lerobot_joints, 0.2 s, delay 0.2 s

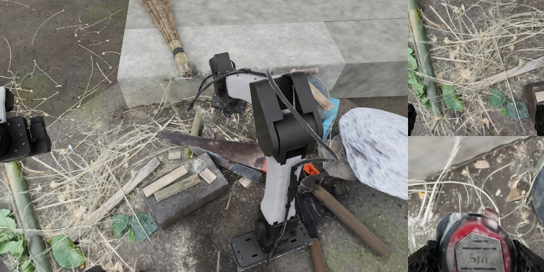R joints -1 107 70 -26 15 30, 433 -267 110, 42 -28 -86, -58 -81 -2, 59. L joints 12 76 97 -85 5 9, 267 254 356, 45 1 -90, 1 -100 0, 94. Camera -100 7 795, 53 -18 -83, -32 -95 0
{"right_j1.pos": -1.2, "right_j2.pos": 107.4, "right_j3.pos": 69.8, "right_j4.pos": -25.7, "right_j5.pos": 15.1, "right_j6.pos": 30.4, "right_grip.pos": 63, "left_j1.pos": 11.8, "left_j2.pos": 76.2, "left_j3.pos": 97.5, "left_j4.pos": -85.0, "left_j5.pos": 4.9, "left_j6.pos": 9.4, "left_grip.pos": 100}

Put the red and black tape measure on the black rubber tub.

{"right_j1.pos": -8.8, "right_j2.pos": 93.6, "right_j3.pos": 76.2, "right_j4.pos": -40.3, "right_j5.pos": 3.8, "right_j6.pos": 10.7, "right_grip.pos": 19, "left_j1.pos": 11.8, "left_j2.pos": 76.2, "left_j3.pos": 97.5, "left_j4.pos": -85.0, "left_j5.pos": 4.9, "left_j6.pos": 9.4, "left_grip.pos": 100}
